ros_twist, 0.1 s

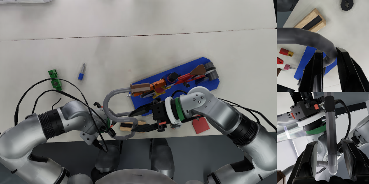R 186 11 267, -28 88 -37, -95 -20 25, 31. L 201 84 113, 10 -21 -97, 67 73 -9, 14. Camera 176 -7 862, 15 2 -99, 3 -100 -1

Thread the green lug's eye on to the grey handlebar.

right_twist: {linear: {x: 0.000, y: 0.000, z: 0.000}, angular: {x: 0.00, y: 0.00, z: 0.00}}
right_gripper: {position: 0.032}
left_twist: {linear: {x: 0.000, y: 0.000, z: 0.000}, angular: {x: 0.00, y: 0.00, z: 0.00}}
left_gripper: {position: 0.000}
